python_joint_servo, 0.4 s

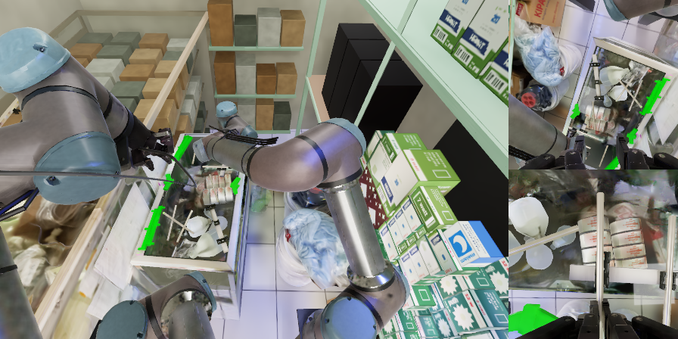R joints -54 -131 -78 -61 90 128, 666 52 42, 0 0 -100, 100 -4 0, 6. L joints -61 -47 -99 -108 73 11, 279 172 483, 37 -13 -92, -24 94 -24, 36. Camera -110 -31 894, 66 -2 -75, -2 -100 1
right.servo_j([-0.948, -2.285, -1.355, -1.067, 1.575, 2.243])
right.gripper.move(0.006)
left.servo_j([-1.071, -0.817, -1.735, -1.888, 1.272, 0.186])
left.gripper.move(0.036)

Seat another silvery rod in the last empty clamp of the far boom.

right.servo_j([-0.954, -2.279, -1.359, -1.070, 1.576, 2.288])
right.gripper.move(0.000)
